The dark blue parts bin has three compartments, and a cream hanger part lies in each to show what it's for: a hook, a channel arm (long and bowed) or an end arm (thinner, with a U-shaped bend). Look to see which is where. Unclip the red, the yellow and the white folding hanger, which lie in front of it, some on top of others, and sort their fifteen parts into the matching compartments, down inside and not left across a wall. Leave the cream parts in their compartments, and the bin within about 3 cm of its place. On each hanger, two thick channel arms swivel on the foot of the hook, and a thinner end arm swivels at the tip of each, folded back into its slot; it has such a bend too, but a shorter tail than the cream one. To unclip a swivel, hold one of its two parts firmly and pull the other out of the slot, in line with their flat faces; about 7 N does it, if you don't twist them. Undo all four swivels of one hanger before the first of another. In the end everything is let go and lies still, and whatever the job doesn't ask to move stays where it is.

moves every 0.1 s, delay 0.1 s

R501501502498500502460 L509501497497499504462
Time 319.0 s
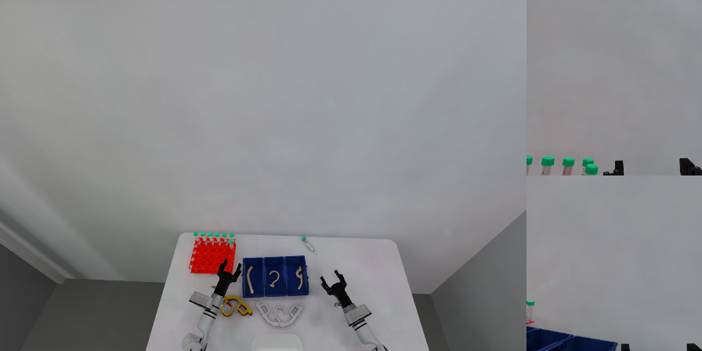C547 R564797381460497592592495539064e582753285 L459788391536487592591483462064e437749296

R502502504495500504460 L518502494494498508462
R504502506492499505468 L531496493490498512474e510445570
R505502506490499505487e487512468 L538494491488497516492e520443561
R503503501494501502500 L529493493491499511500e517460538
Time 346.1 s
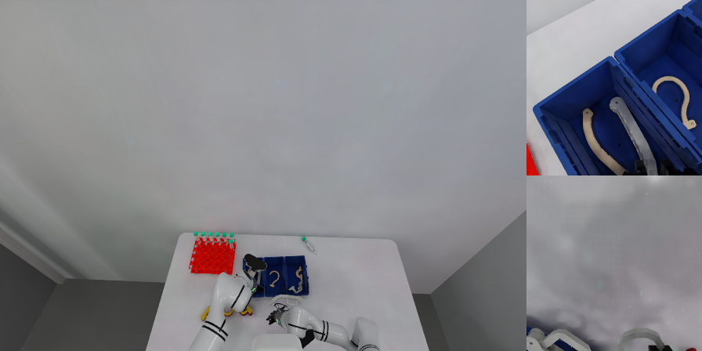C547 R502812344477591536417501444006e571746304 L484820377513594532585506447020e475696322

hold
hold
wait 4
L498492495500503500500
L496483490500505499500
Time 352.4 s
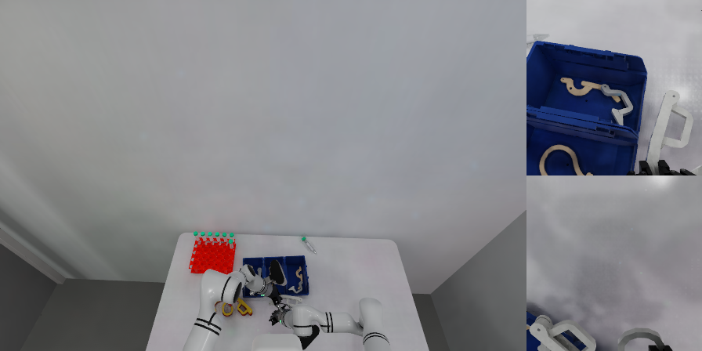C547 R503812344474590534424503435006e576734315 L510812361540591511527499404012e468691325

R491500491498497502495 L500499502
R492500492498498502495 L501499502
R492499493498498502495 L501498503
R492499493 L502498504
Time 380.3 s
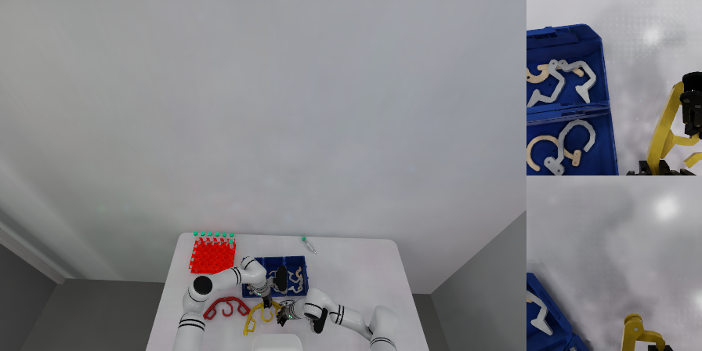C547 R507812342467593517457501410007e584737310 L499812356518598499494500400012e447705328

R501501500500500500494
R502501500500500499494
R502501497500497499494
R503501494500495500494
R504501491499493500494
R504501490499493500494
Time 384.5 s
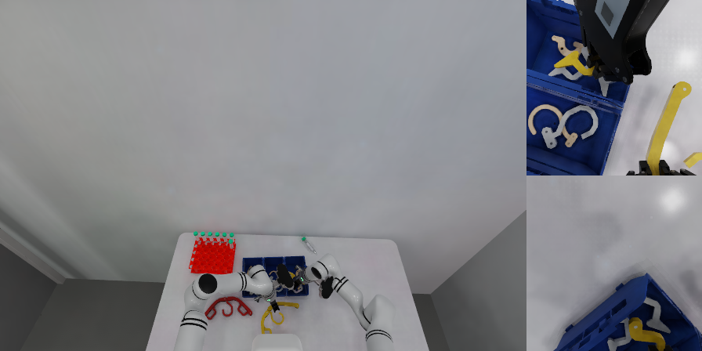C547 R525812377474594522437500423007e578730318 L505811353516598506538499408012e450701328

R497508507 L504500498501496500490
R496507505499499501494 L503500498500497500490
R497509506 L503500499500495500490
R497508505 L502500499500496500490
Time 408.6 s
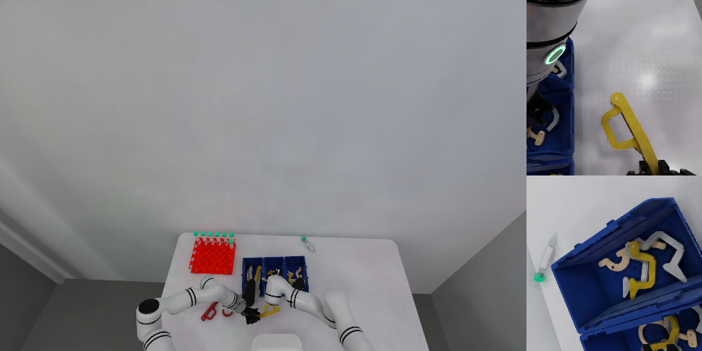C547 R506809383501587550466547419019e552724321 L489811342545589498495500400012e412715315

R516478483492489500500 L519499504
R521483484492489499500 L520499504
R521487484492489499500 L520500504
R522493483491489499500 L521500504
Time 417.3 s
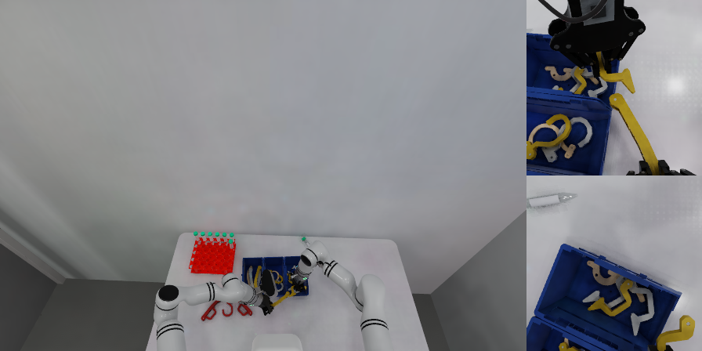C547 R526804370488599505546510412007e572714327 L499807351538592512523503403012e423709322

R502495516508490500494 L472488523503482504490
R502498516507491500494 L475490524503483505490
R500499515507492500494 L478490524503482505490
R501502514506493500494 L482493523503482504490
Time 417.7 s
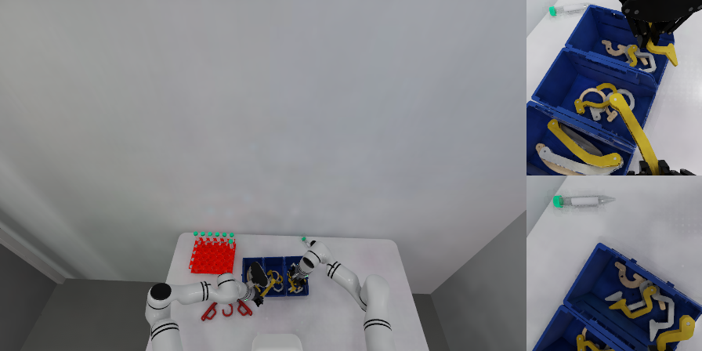C547 R525802376485598514558520421007e575714327 L487803361526593526552509415012e420704322

R500503513505493500494 L483496524503482504490
R500506512504495500494 L485503522502482505490
R499509510503496500494 L489507520501482505490
R498513508502496500494 L494512516500483505490
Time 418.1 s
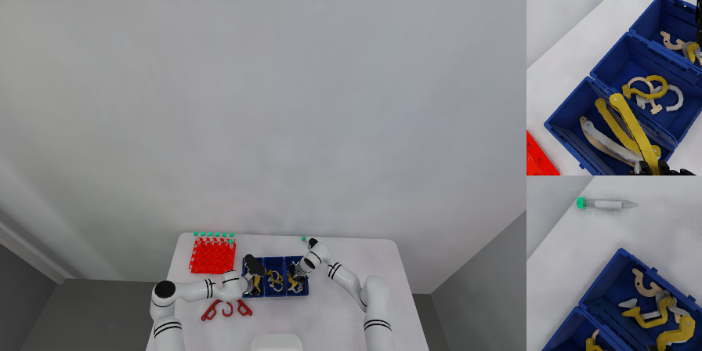C547 R525804380484597518565524428007e574715326 L481803371513593534573514433012e425705324

R497516507502497500494 L496515514500484505490
R498518505 L498517510500485505490
R499518504 L499517507500485505490
R500517505 L500515505499486504490
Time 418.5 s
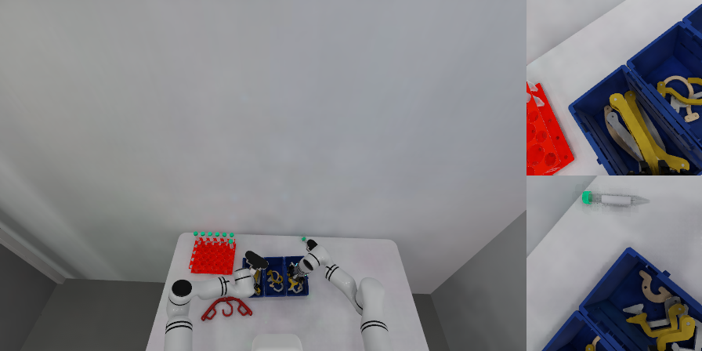C547 R525810382483597519566525430007e572718326 L479808376500593536584519450012e434709326

R499514505 L500513504499488504490
R498508503501501501494 L500509502499492503490
R497505503 L501507500500493502490
R500507503501501501494 L500506501500492502490
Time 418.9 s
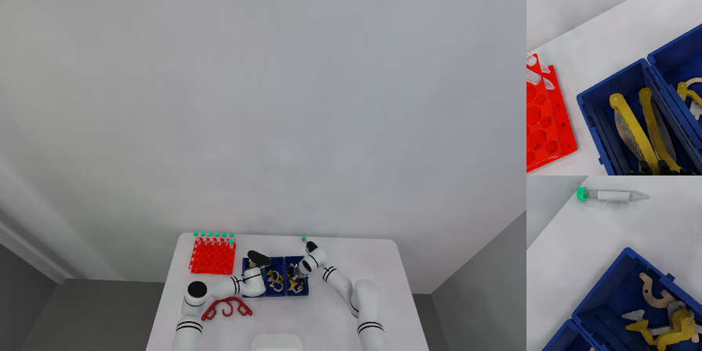C547 R524816384483597520566526429007e569720325 L478813378490593534591523465012e444713326

R500506503 L500506501500494502490
R500505502500502500494 L501505501500494502490
R500505503 L499505501500494502490
R498504504500502501514 L500505501499495502514
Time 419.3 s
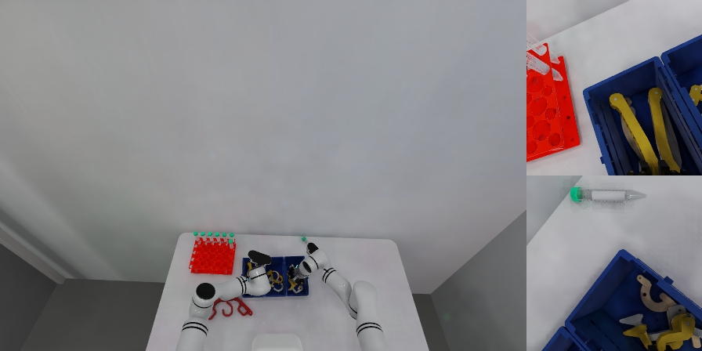C547 R525818384484597520564526428007e568722324 L478814380485593534593525473012e449714326

R498504504500501501513 L500506500499495501509
R498502503501501500511 L501504499500497501507
R497500502 L501502498
R498499501
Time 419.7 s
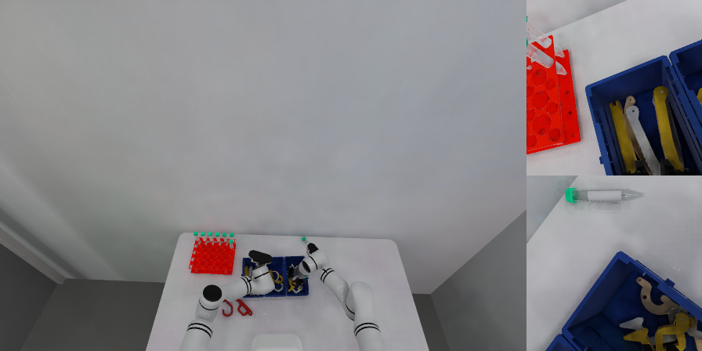C547 R525820385484596521562526426019e566722324 L478816380482593533594526478021e454716325

hold
hold
R501499502
R501499502
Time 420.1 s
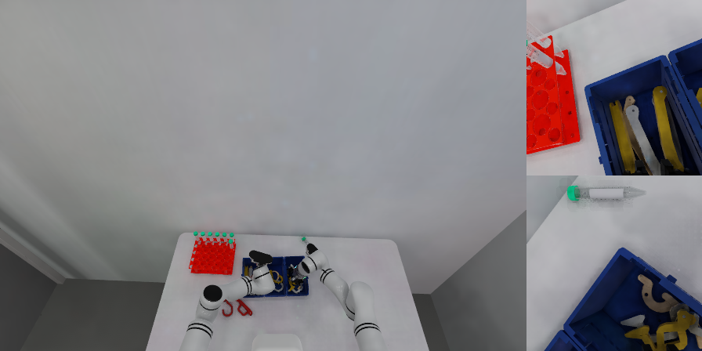C547 R525819385484596521562527427019e567722324 L478816380481593532594527478021e452715325

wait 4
R503495496499501501500 L502492496499505500500
R505490492498502502500 L504483493498511500500
R508487488496504503500 L501477491497516499500
R508485485495505503500 L497475489497518500500
R505485483495505504500 L490477487497518500500
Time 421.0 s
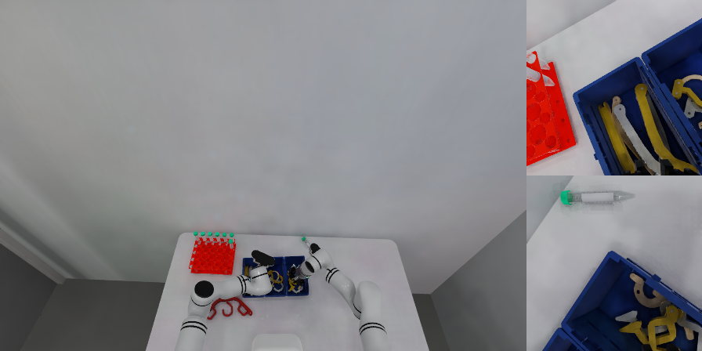C547 R526815382481597518559526423019e572721324 L480810376487594532588525460021e446711327

R503485482495505504500 L487481487497518499500
R502487481495506504500 L481487488497518499500
R501487482495506504500 L479491488497519499500
R500490481494506504500 L477497488497518499500
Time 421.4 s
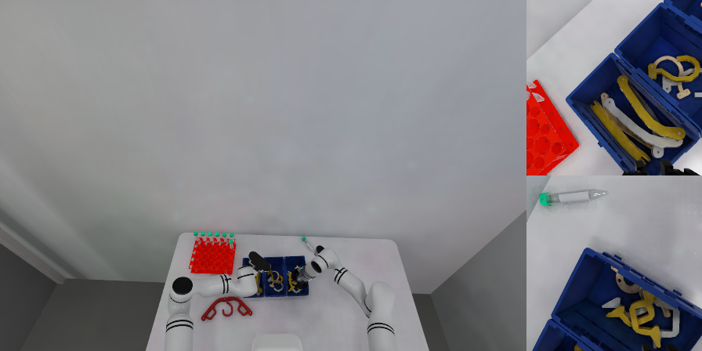C547 R527809374477596513550523417019e581719323 L474803369498596529570522433021e430704326

R500491481494506504500 L475500489497518499500
R499492481495506504500 L476505491497518500500
R500493482495505504500 L478507494497517500500
R500495482494505504500 L482510496496518499500
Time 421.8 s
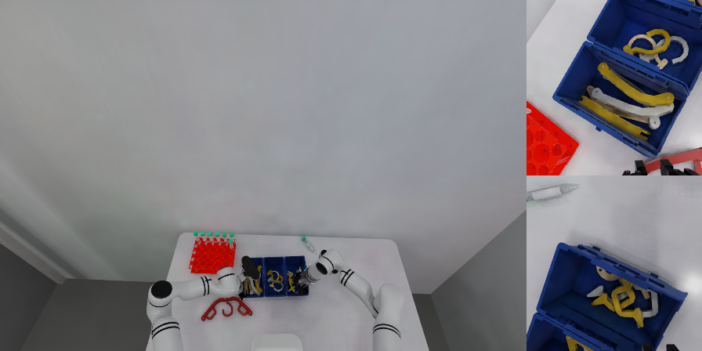C547 R526806368473596509542520412019e585719322 L467804365504597525551519416021e420702322

R500497483494506504500 L483512499496517499500
R500498484495506504500 L485513501497516499505
R500498484495506504500 L489513501497517499505
R500499485494506503500 L492512502497517499500
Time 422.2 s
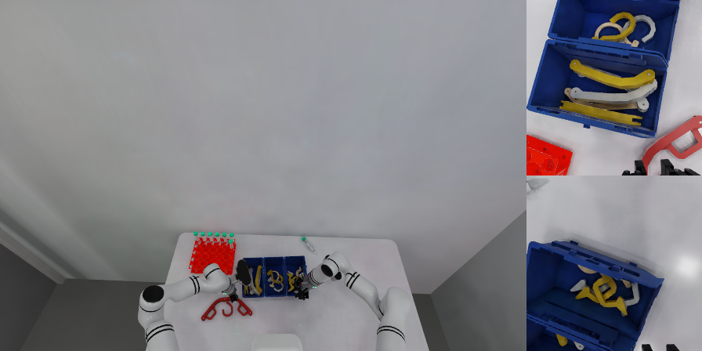C547 R526804362468595504534516407019e590720319 L461809364511598518525515404023e415704320

R500499486494506503500 L497512501496517498500
R500499488495505504500 L499511500496518499500
R501500489495505504500 L499510499496516499500
R501501492497504502500 L501506498497509499500
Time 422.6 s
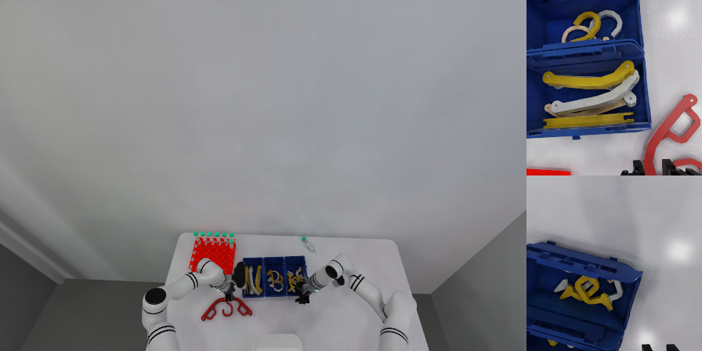C547 R526804356463593500525510404019e593721317 L458814365516598508495509401025e417708320

R500500493497503502500 L502505499498508499500
R500500493497503502500 L502505499498512500500
R501500493496504503500 L502505500497513500500
R501500492496504503500 L503505499497514499500
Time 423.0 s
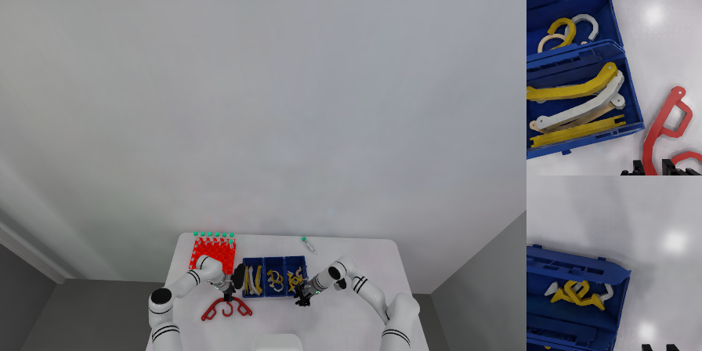C547 R526804354461592498521507403019e594722316 L458816365516599504481507402025e420711320

R501501494497504502500 L503505499498511499500
R500501494497503502500 L503504498498508499500
R499500496 L503502499499504500500
L502500500
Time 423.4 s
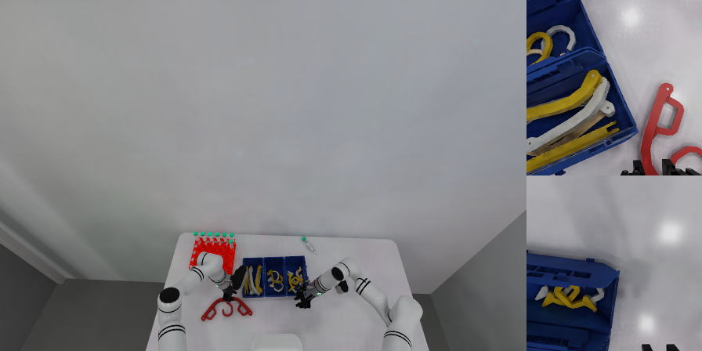C547 R527804352458591497517504401019e596723314 L459817365517598498467504406025e424713322

hold
hold
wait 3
L501506499
L502512499499501499500
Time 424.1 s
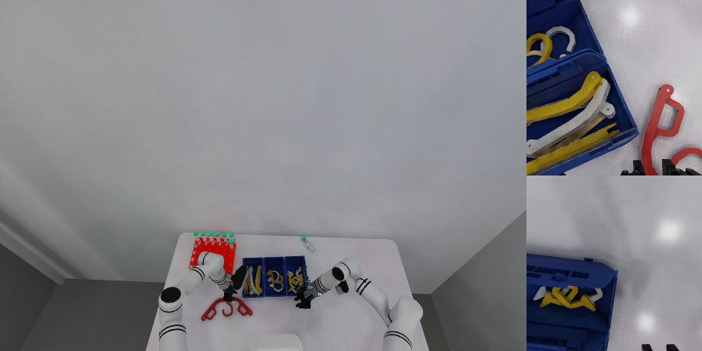C547 R527804352458590496516504401019e596723314 L459818365517599498467504406025e426715322

L503518499
L505519499
L506516499
L505513500
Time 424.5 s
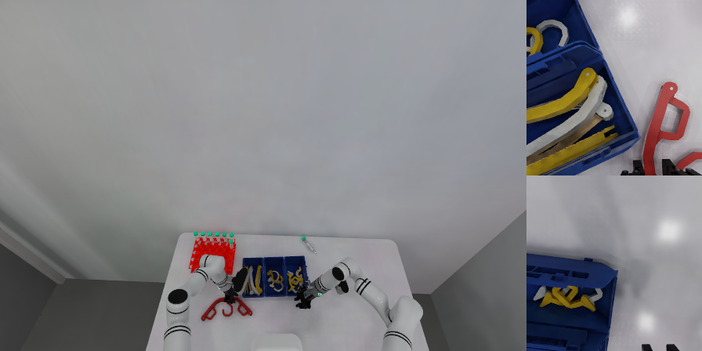C547 R527804352458590496516504401019e596723314 L460824364517598497466503406025e430718322

L503509500500499500494
L503506500500499500494
L502503501501500500477
L501501501501500500480
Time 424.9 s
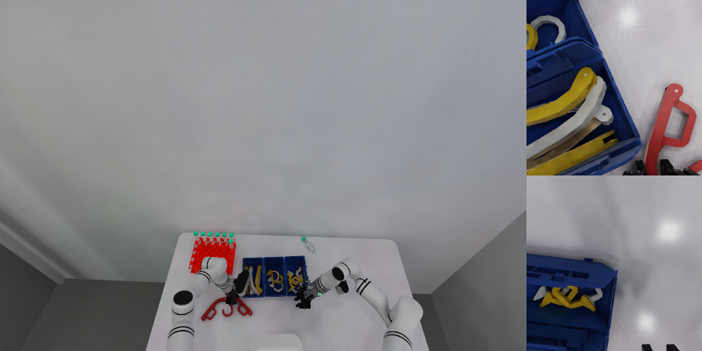C547 R527804352458590496516504401019e596723314 L461827364517598497466503406012e433720322

L499500501500500500489
L498501501500500500489
L499501501500500500489
R499499499500501500500 L500498497500499499490
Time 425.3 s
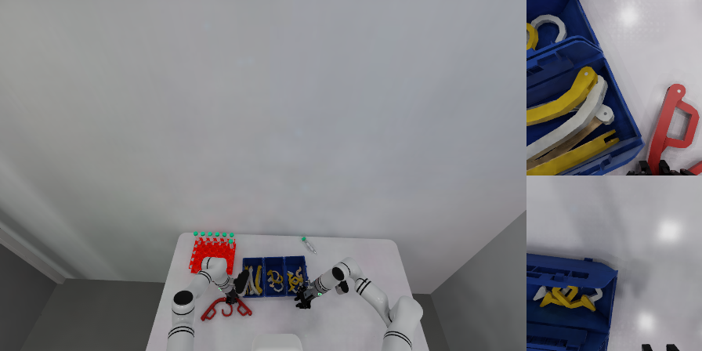C547 R527804352458590496516504401019e596723314 L461827364517598497466503406012e431720322

R497499498500502500500 L500495493
R496498496500504500500 L498489488500498500490
R495498495500505500500 L498484486501497501490
R494498493501506499500 L505480483501496501490
